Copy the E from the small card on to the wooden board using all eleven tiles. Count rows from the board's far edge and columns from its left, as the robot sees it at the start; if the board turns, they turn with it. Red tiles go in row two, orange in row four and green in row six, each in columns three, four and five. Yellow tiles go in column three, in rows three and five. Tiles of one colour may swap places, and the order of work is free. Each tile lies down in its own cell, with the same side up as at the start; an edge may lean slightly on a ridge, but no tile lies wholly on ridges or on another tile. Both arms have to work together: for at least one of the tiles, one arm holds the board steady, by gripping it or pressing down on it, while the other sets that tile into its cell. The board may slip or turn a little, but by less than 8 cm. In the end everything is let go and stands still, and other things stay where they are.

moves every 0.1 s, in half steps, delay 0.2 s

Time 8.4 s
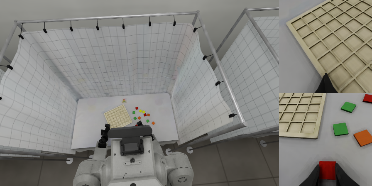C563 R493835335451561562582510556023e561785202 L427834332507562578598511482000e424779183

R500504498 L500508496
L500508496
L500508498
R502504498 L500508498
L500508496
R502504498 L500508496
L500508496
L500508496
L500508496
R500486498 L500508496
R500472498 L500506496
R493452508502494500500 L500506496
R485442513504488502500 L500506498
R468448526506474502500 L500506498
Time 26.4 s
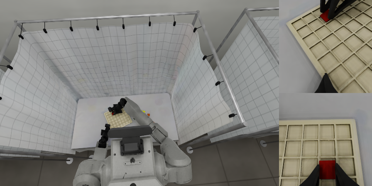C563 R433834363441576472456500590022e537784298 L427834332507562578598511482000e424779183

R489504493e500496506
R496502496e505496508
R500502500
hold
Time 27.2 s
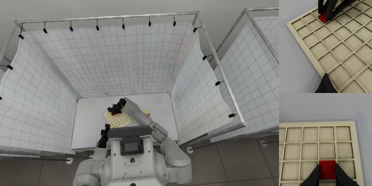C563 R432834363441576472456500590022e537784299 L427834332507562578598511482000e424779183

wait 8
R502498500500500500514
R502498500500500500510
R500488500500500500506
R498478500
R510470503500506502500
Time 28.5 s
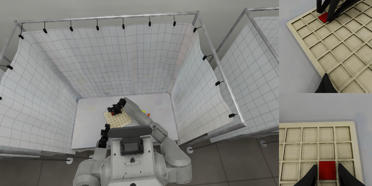C563 R431834363441576472456500590032e537784299 L427834332507562578598511482000e424779183

R522464506500512502500
R552476508496524504512
R574492508494532504512
R560508501496522502508
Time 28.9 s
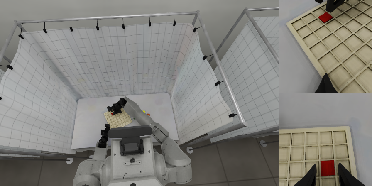C563 R433827363439575474461499592034e540785297 L427834332507562578598511482000e424779183

R558514499496520502500
R562504505496526504500
R552494504498522506500
R556502500498522504500
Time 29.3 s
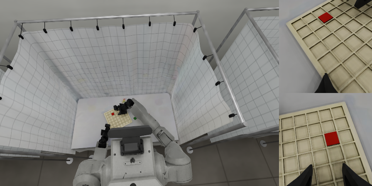C563 R446828365434574483478502597043e550789290 L427834332507562578598511482000e424779183

R572506508496528504500
R562506503496524504500
R562508501496524504500
R568504503498528504500
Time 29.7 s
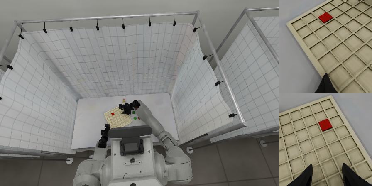C563 R457827367430571494494503600043e556792281 L427834332507562578598511482000e424779183

R554502500498522504500
R556504496498522504500
R568502505498528506500
R560502503498524506500
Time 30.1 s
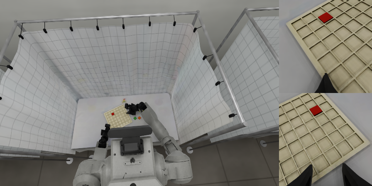C563 R468827368427569504511505599043e562794271 L427834332507562578598511482000e424779183

R560508499498524504500
R564504501498526506500
R556502500498522504500
R550508498498522504500
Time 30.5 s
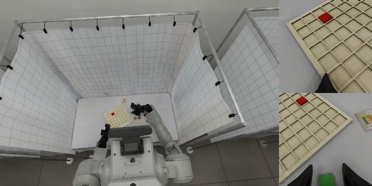C563 R481828370427566517528506596043e565795262 L427834332507562578598511482000e424779183

R546506500500522506500
R544504501500522506500
R530508496498514502500
R522506498498512504500
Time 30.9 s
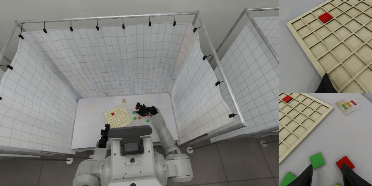C563 R492828371429564528542508590043e566795253 L427834332507562578598511482000e424779183

R522502502500514504500
R524502506502516502500
R516506499500512502500
R512506497500510504500
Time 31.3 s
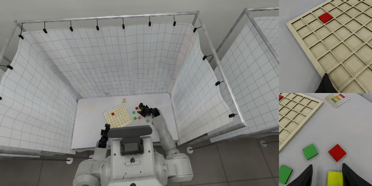C563 R497830371430563535550509586043e564796248 L427834332507562578598511482000e424779183

R512502501500506502500
R514502501500506502500 L500502500
R514504503500508502500 L500500500
R516506503502508502500
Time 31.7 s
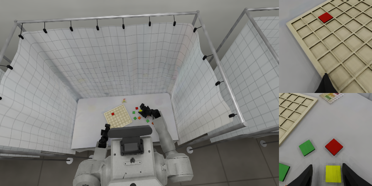C563 R499831371431562538555510583043e563796245 L427834332507562578598511482000e424779183

R506504498
hold
R504498502
R504498502
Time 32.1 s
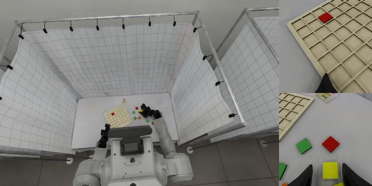C563 R501832371432561540557510582043e562796243 L427834332507562578598511482000e424779183

hold
hold
hold
hold
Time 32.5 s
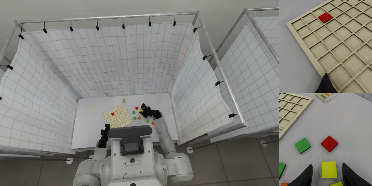C563 R501832371432561541558510581043e562796243 L427834332507562578598511482000e424779183

hold
R498508502500500500495
R496514504500498500495
R494514504
R498510502
R498506504500498500500
R496510506
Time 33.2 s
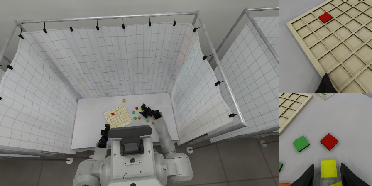C563 R502834371432561541557510581038e562796243 L427834332507562578598511482000e424779183

R498510504
R496506502
R494504502
R496504502500498500477
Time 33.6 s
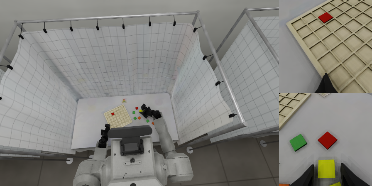C563 R502835372432561540557510581038e561796244 L427834332507562578598511482000e424779183

R496504502498498498477
R496504500498498498489
R498502500500498498494
R500502500500500500494
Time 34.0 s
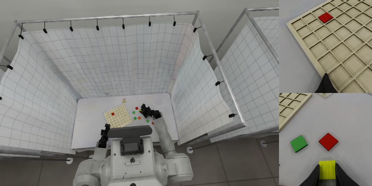C563 R501836372431561540557510582022e561796245 L427834332507562578598511482000e424779183

R500502500500500500494
R498502500500500500504
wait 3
R500486500
R502470500
R490456497500494500500
R480448498502488500500
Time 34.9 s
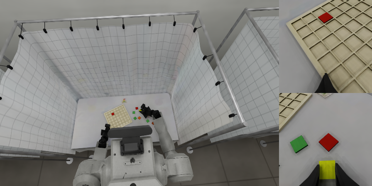C563 R501835372432561540557510582022e561796245 L427834332507562578598511482000e424779183

R458460495502476498500
R444468498504468496500
R432478497504466496500
R434488499506468496500
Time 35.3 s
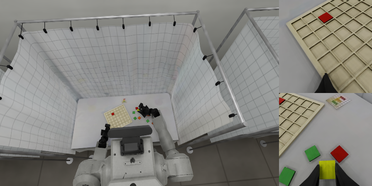C563 R494828370428562532547510588022e563796249 L427834332507562578598511482000e424779183

R460492501504480498500
R458494499502480498500
R444494496502472496500
R456494497502478498500
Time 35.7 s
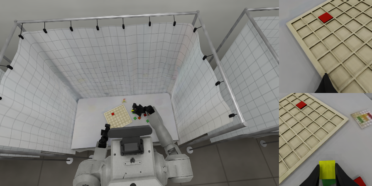C563 R482826369424563519529507595022e564795259 L427834332507562578598511482000e424779183

R456486505504480498500
R444490498504474496500
R452492496502478496500
R452486504504480498500
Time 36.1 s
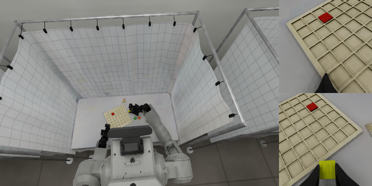C563 R473828367424565506513506599022e563794267 L427834332507562578598511482000e424779183

R442490499504472496500
R450492496502478496500
R450484502504480496500
R440488495504472494500
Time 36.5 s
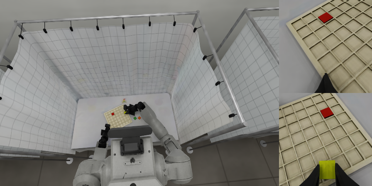C563 R462828364427568493495505600022e560792277 L427834332507562578598511482000e424779183

R450490496504478496500
R448486504506480496500
R440490495506472494500
R454494496504478496500
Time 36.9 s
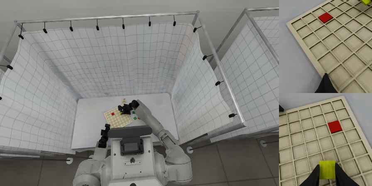C563 R452828363431571484480503598022e555790285 L427834332507562578598511482000e424779183

R459490505504482498500
R460496499506478494500
R472500498504484494500
R482498503502490498500
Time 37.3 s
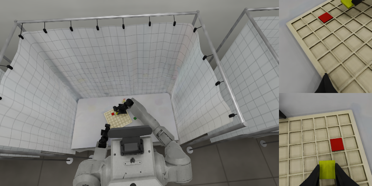C563 R443828362437574476465500594022e549788292 L427834332507562578598511482000e424779183

R484506501502490500500
R484512497502494500500
R483508491
R485506487
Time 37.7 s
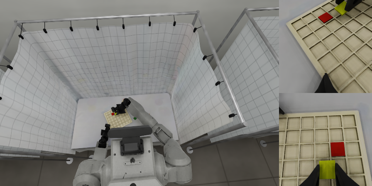C563 R441831362441576473458500591022e546786296 L427834332507562578598511482000e424779183

R485506489
R487508489
R491504489
R491502489
